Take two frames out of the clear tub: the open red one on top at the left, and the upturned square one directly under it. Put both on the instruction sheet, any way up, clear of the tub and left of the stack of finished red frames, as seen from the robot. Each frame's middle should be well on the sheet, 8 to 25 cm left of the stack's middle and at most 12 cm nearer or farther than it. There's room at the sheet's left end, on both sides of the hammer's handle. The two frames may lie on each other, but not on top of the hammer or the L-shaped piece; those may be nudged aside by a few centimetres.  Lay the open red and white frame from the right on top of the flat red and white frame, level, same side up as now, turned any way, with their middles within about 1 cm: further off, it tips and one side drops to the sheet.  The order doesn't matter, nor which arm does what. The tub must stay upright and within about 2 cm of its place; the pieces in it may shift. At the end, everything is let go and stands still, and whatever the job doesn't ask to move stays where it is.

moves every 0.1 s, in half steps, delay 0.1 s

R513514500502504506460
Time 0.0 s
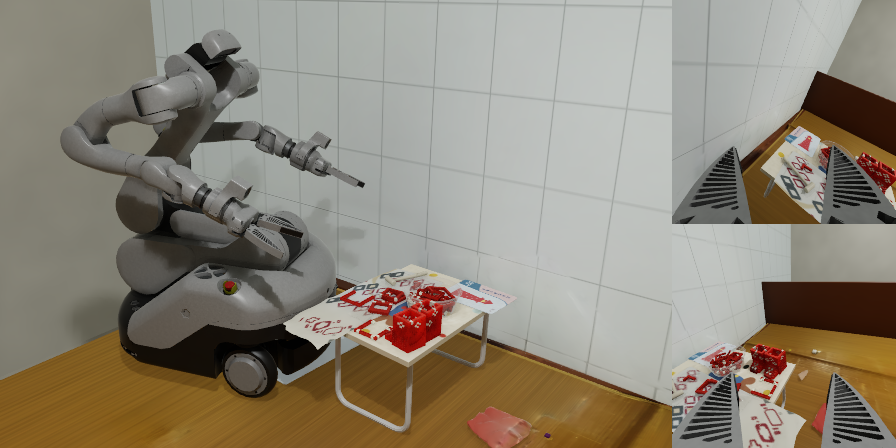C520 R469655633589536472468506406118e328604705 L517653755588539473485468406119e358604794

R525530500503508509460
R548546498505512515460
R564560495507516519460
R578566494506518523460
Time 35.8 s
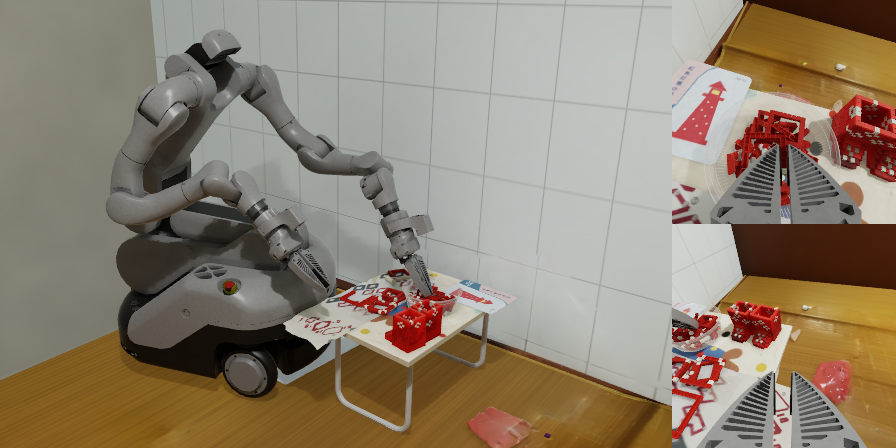C520 R488683632568564465453502412020e360641680 L562706666542584466455486412008e488622770

L501504504502498499492
L501502504500498500492
L500502500500500500494
L501502502500500500494
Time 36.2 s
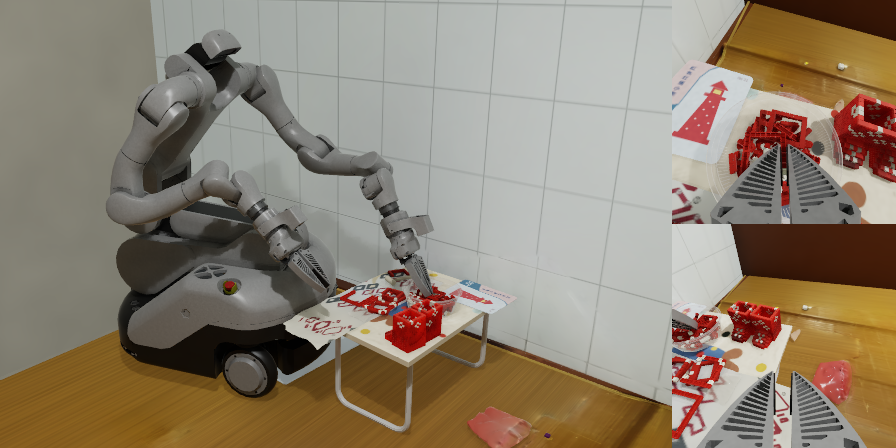C520 R488683632568564465453502412020e360641680 L562707666542584466455487412007e488622770

L501502502500500500494
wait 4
L500496500500500500507
L500490500
L500482500
L498474494
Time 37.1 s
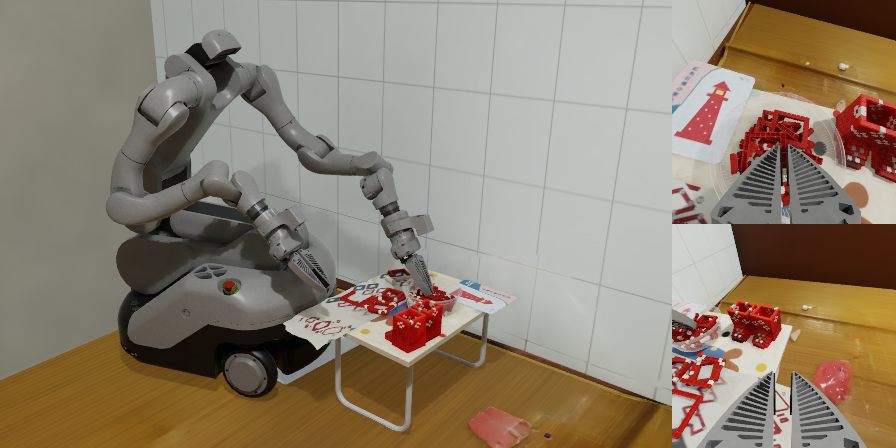C520 R488683632568564465453502412020e360641680 L563706667543584467456487411007e488622770

L497480492
L497488491
L497490492
L497490492
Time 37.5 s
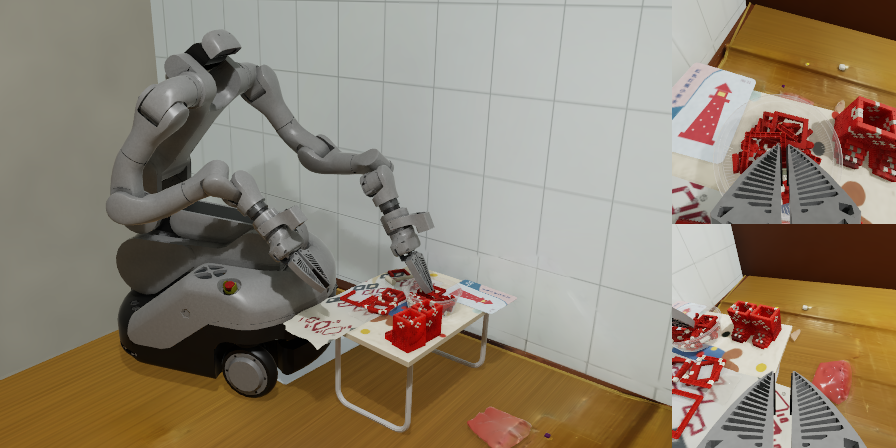C520 R488683632568564465453502412020e360641680 L562704667543584467456488411007e488622770

L497492492
L498492494
L499494496
L501496497
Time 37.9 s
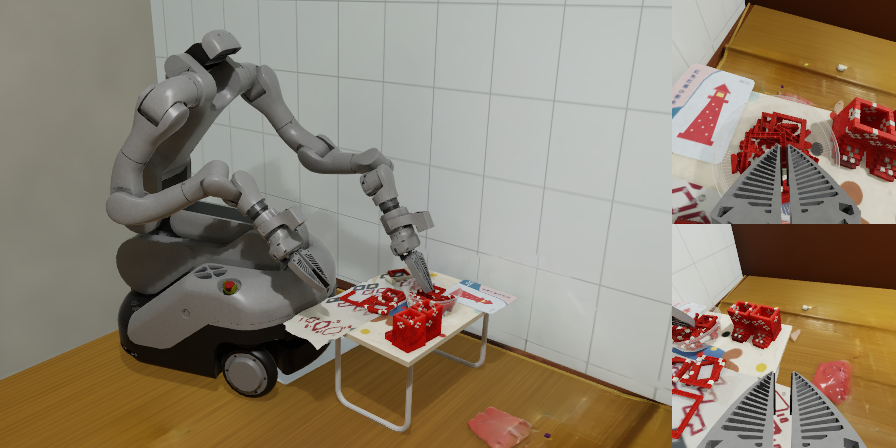C520 R488683632568564465453502412020e360641680 L562704666542584466455487411007e488622770

hold
hold
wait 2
L499482498
L497462499
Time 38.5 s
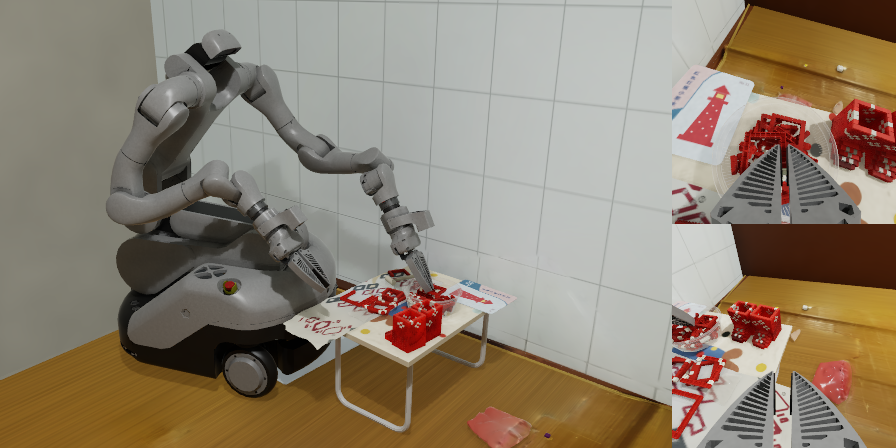C520 R488683632568564465453502412020e360641680 L562703666542584466455487411007e488622771

L488452525501506496500
L479456554502512495500
L465486595506520494500
L456504617507524491500
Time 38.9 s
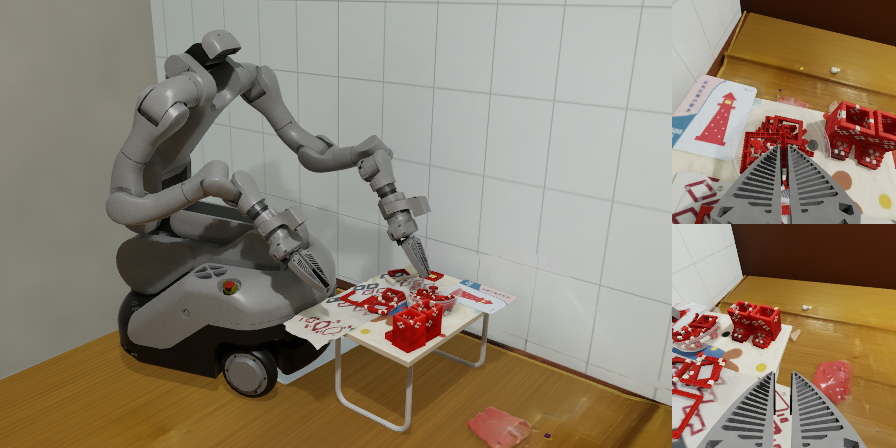C520 R488683632568564465453502412020e360641680 L559694673542583464450488414007e486623779

L452516629507524491500
L450520630507524491500e473462653
L453534631507524491500e470440650
L461544630507520491500
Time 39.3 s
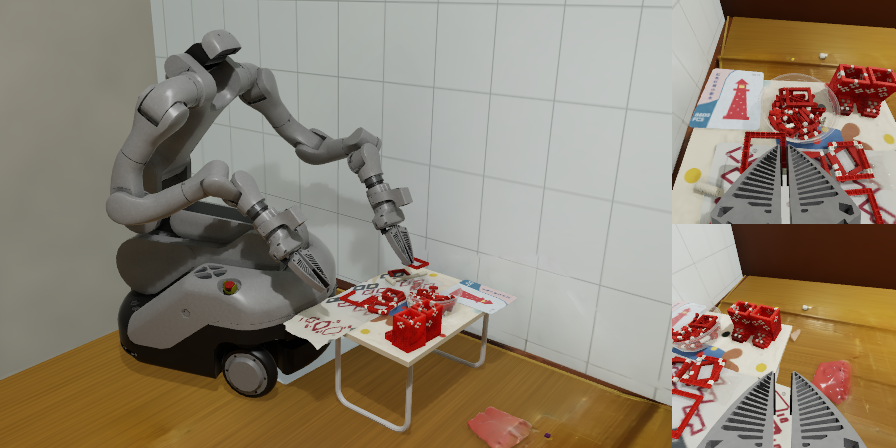C520 R488683632568564465453502412020e360641680 L549695695540582458434493425007e480620804

L463556619507518491500
L465558606506516494500
L471550580505512496500
L476540559505508496500
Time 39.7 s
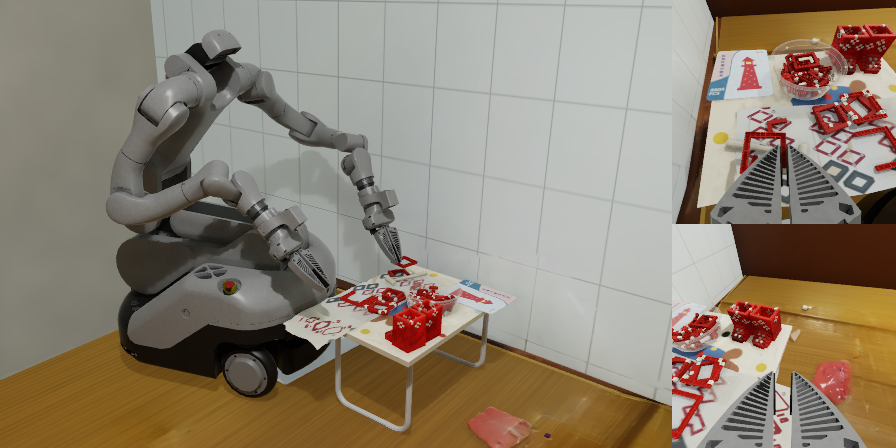C520 R488683632568564465453502412020e360641680 L542704716539581456425499433007e473609825

L485520531503504497500
L491508512
hold
hold
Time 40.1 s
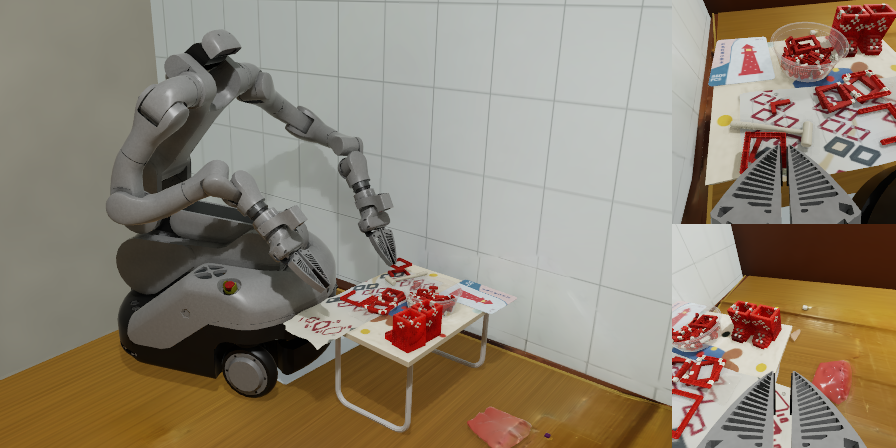C520 R488683632568564465453502412020e360641680 L540708722538581456424501435007e470606829

hold
hold
hold
hold
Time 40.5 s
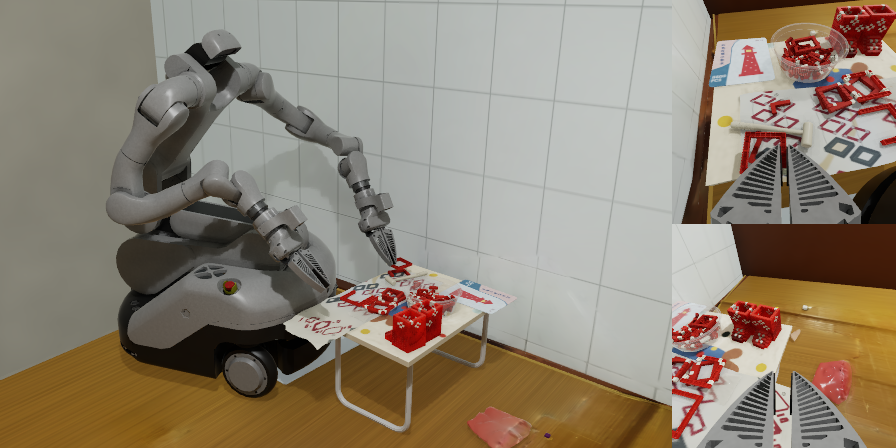C520 R488683632568564465453502412020e360641680 L540708722539581456424501435007e470606829

L500512500
L500522500
L498526501
L500522500
L500516500
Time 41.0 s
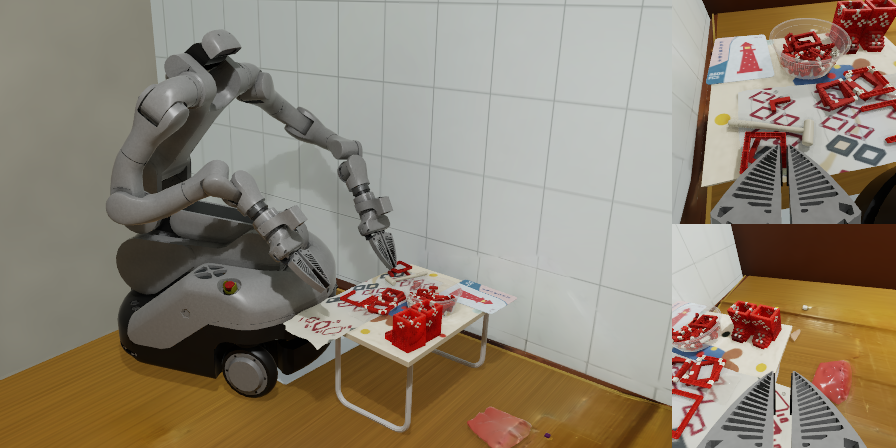C520 R488683632568564465453502412020e360641680 L540711722539581456423502436007e470607828

L500512500
L501506502498500501515
L501504502498500501515
L501504504500500500510
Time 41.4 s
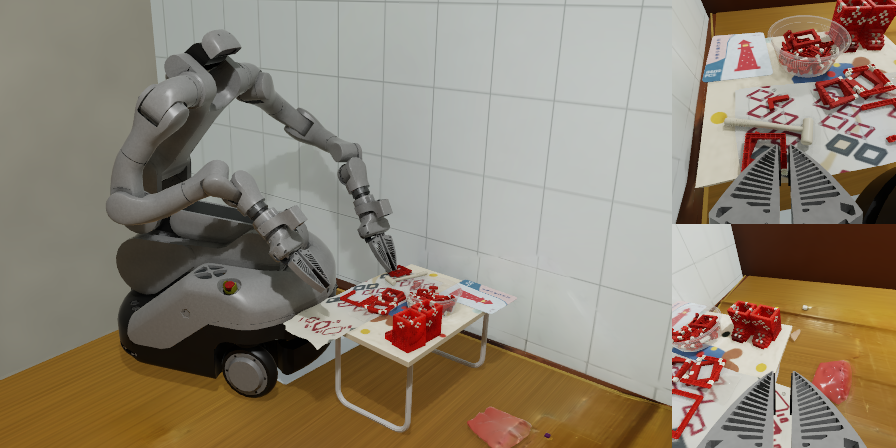C520 R488683632568564465453502412020e360641680 L539712721539581455423501436015e470608828

L503502503
L501502504
L501502504
hold
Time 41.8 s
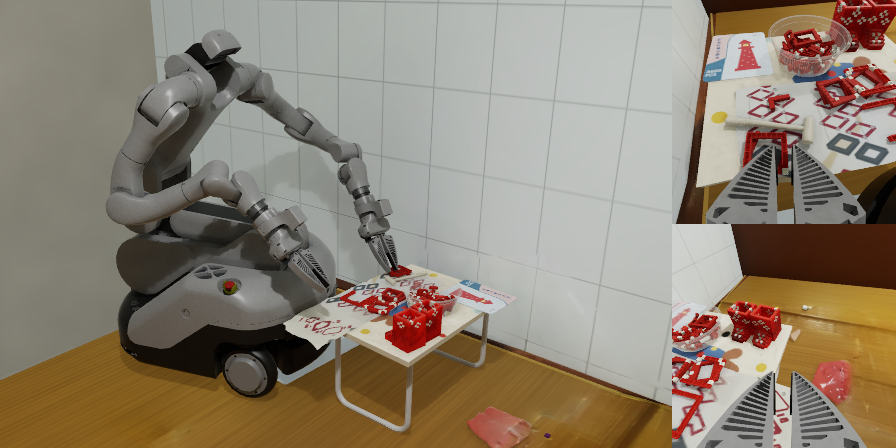C520 R488683632568564465453502412020e360641680 L540713721539581455423501436020e470607828

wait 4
L498486501500498500500
L495470504499496498500
L483450517496490495500
L469442528494486494500
